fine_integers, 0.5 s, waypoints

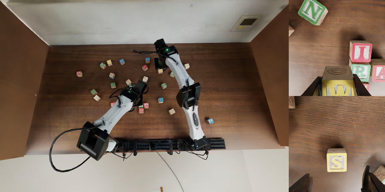R 516 -70 85, 23 1 -97, 11 -99 1, 54. L 268 110 92, 21 4 -98, 7 -100 -2, 30. Camera 38 53 933, 30 0 -95, -1 -100 0
51574,-6957,8517,31159,1712,3575,5404,26815,11048,9245,-30928,-1001,-3266,2964

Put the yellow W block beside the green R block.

51624,-6833,8816,31184,1739,3660,5456,28184,8602,10139,-30988,-494,-3781,0
